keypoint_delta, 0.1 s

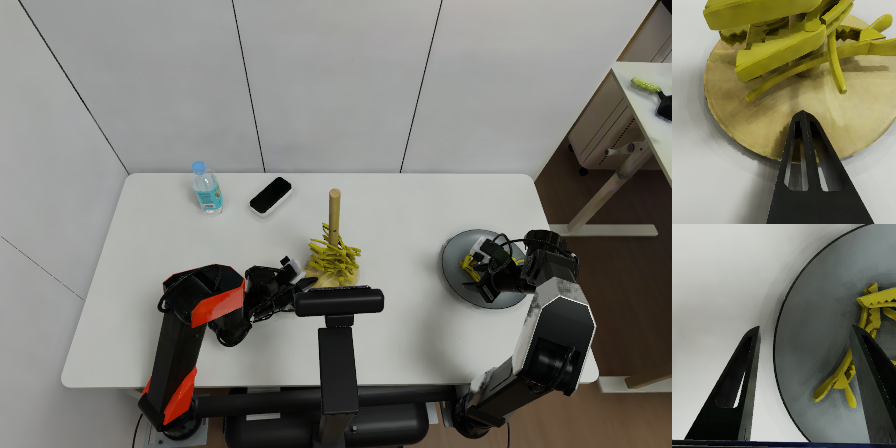R 334 862 411, -47 79 40, 65 0 76, 48. L -36 938 436, 75 37 55, 58 2 -81, 0. Camera 953, 2 84 54, 100 -2 0

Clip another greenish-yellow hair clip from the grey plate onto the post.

R554523501501501501512503503 L496513497495516494495517494
